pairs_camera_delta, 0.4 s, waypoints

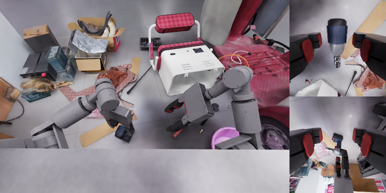R 154 146 789, -45 51 74, 0 82 -57, 106. L -154 215 839, 0 57 82, -90 -35 25, 106. Base. Camera 1067, 0 -57 -82

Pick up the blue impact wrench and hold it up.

R: position x=+0 y=+0 z=-1 rotation rx=-0.1 ry=-0.2 rz=-0.1 | L: position x=+2 y=+13 z=+20 rotation rx=-0.1 ry=-0.2 rz=+0.0 | base forward=+0 left=+0 turn_left=+0.1
